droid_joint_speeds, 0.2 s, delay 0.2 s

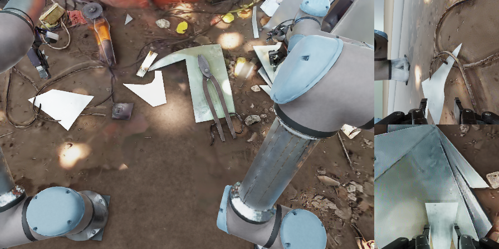R joints 75 -63 102 -128 -90 -18, 609 -335 29, 0 0 -100, -5 100 0, 35. L joints 107 -38 60 -51 -100 85, 465 542 65, -77 -43 -47, 41 23 -88, 41. Camera -20 -18 897, 38 3 -93, 9 -100 1

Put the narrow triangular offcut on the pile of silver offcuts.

[0.00, -0.09, -0.05, 0.14, 0.00, 0.00, 0.38, -0.03, -0.16, 0.49, -0.32, -0.03, -0.01, 0.54]
